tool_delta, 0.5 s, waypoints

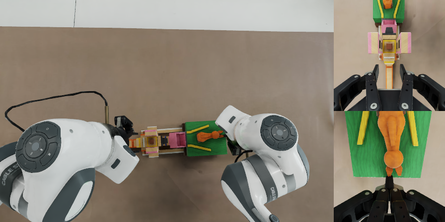R 229 753 26, 0 100 1, -8 -1 100, 2. L -81 633 1, 27 96 1, 7 -1 -100, 48. Camera 864, 2 99 15, 100 -2 0

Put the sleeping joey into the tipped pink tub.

R525505505501500501499 L500500500500500500501
